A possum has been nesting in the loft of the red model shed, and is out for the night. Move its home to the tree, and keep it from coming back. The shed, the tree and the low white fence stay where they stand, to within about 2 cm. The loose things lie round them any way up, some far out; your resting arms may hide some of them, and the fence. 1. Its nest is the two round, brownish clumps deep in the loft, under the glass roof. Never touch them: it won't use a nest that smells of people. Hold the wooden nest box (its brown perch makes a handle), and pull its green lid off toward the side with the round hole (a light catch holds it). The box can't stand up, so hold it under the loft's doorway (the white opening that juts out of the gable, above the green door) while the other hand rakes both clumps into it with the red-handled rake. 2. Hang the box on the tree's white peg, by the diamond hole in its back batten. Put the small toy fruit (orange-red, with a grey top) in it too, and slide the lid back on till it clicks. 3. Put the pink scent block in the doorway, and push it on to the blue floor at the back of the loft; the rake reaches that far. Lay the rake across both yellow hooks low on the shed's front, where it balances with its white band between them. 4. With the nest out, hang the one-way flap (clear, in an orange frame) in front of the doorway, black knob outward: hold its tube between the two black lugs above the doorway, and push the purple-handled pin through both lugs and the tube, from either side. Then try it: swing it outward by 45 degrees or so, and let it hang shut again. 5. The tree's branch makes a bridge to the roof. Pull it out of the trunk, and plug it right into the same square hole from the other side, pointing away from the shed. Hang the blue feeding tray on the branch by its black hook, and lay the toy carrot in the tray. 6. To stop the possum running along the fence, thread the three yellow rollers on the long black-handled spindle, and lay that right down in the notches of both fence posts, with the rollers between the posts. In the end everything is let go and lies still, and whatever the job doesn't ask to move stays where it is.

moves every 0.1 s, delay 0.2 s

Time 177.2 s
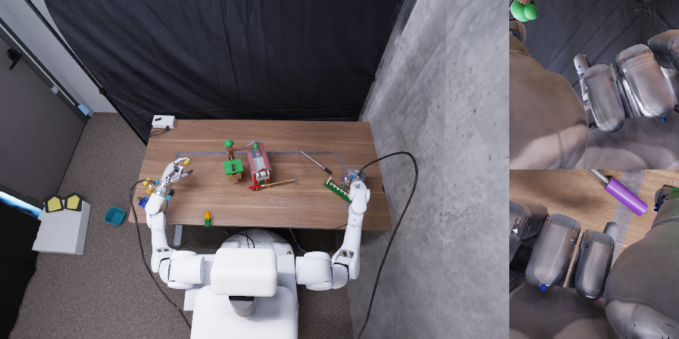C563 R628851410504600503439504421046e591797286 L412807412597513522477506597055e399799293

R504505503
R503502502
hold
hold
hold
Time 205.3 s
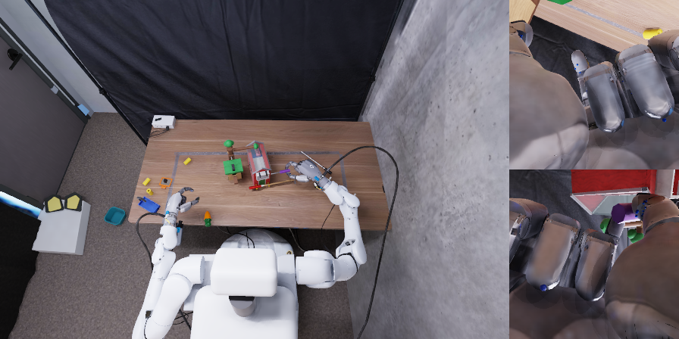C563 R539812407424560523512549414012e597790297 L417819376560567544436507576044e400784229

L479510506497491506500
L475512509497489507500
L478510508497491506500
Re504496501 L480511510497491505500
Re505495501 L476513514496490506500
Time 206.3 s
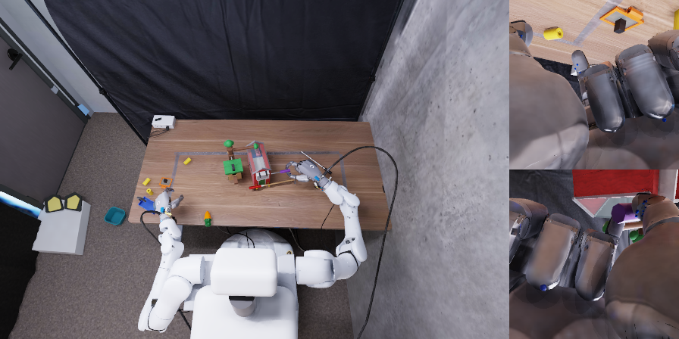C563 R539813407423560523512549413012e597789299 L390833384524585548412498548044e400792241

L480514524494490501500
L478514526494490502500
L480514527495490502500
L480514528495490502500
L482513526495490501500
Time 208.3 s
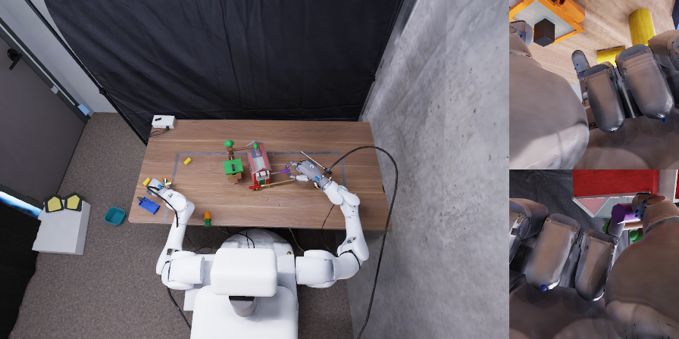C563 R539813407423560523512549413012e598788299 L363852408499595530400496508045e405802289

hold
hold
hold
hold
hold
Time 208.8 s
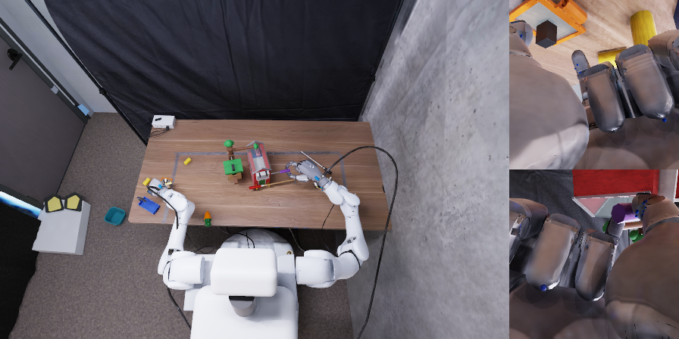C563 R539813407423560523512549413012e598788299 L364852408500595530400497509045e406803289

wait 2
L500502502
L499504504
L498506508500501499489
L497507511500501499489
L495508512500501500489e508501511
L496508512500501500494e509502510
L499507508
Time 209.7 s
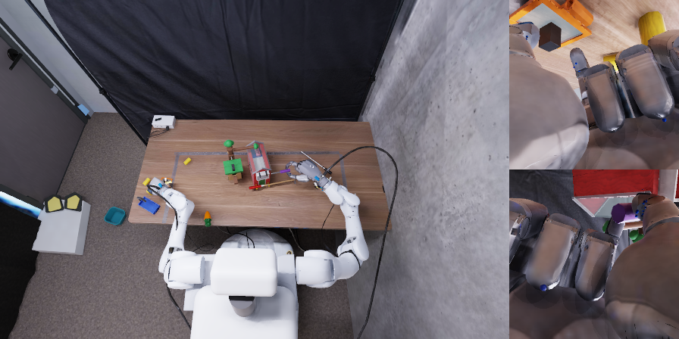C563 R539813407423560523512549413012e598788299 L363855411501596530401498510033e407803291

L498504507
L498503507
L498504507500501499500
L499503506
L497503505
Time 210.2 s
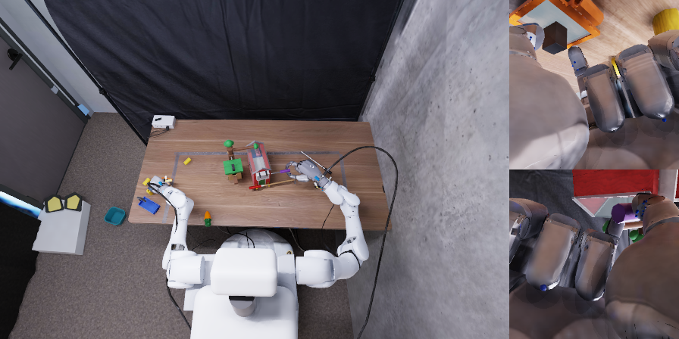C563 R539813407423560523512549413012e598788299 L362858415502596529401498511028e410803295

L497503506
L498502505
L499501503
hold
L500500501500500500472
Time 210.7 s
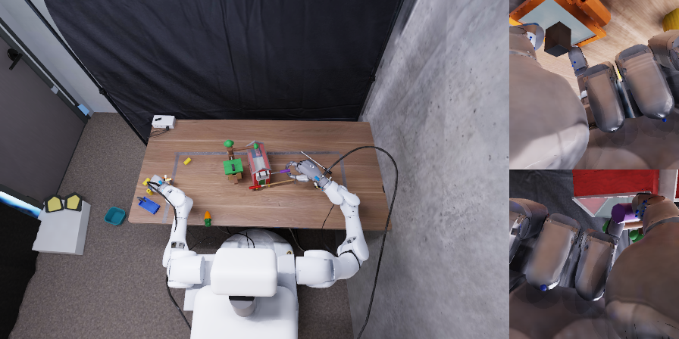C563 R539813407423560523512549413012e598788299 L362859417502596529401499511028e410803297

L500500501500500500472
L500500501500500500492
L500500500500500500492
L501500500500500500492
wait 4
R499500500 L500494500
L500487500
R497500500500500501491 L501474499501502501492
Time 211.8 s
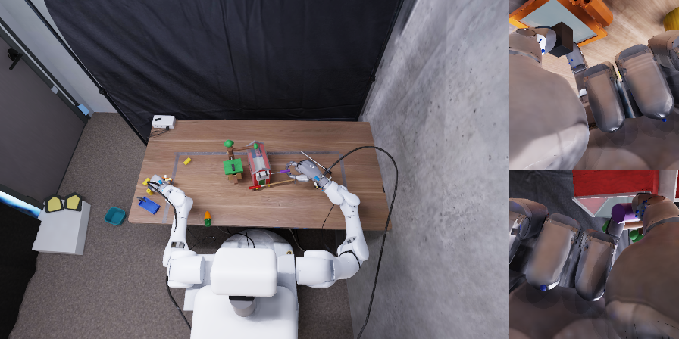C563 R539813407423560523512549413012e598788299 L362859417503596529401499511011e409803297

R496500500 L504465497502504501492
R496500500 L503475497501504501492
R496500499 L509479493502507502492
R495501499500500502491 L516477489504511502492
R496501499 L515477488504511502492
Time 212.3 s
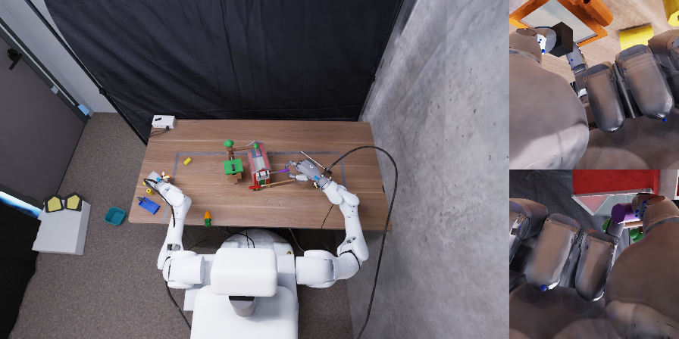C563 R538812407423559523512549414012e598788299 L364847416504595531401499516011e405801293

R498502499 L514477485503511502492
L517475485504513502492
L515476486504513502492e491495465
L515477485504512502492
Re503497501 L516475485504513502492
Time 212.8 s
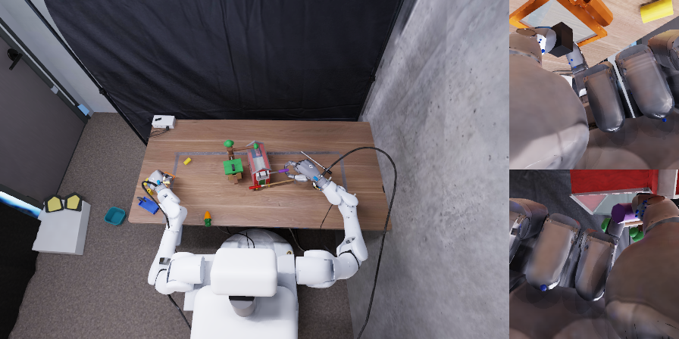C563 R537812407422558523511549414012e598789299 L374835412509593537407495536011e398800278

Re504496501 L515477486504512502492
L514476485504511502492
L517474485504513502492
L515475487504512502492
L513475486504512502492
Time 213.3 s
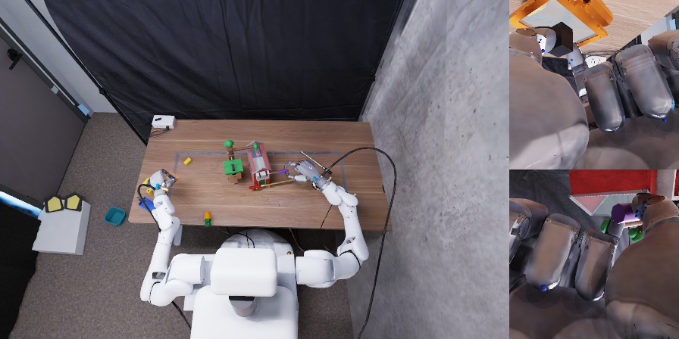C563 R537813407422558523511549414012e598788299 L383823406516590541417490556011e395796263

L516474486504513502492
L514475487504512503492
L515476487504511503492
L517474487505513502492
L516475488504512502492
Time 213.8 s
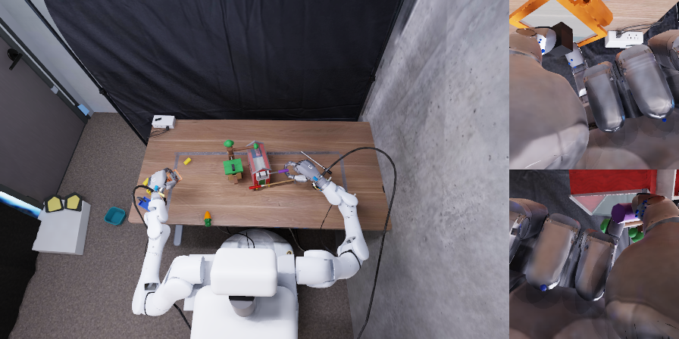C563 R537812407422558523511549414012e598788299 L393810400524587543432483571011e391791253

L514477487504511504492
L520476486504512504492
L519478487503512504492
L520480486503511505492
L522480485503512506492
